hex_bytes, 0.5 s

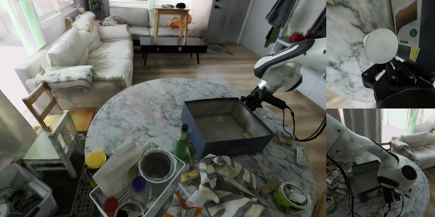R 476 561 693, -34 94 2, -94 -34 8, 16. Camera 585, 3 63 78, 100 -5 0

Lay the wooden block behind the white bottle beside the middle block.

82186F65A800800800FF8
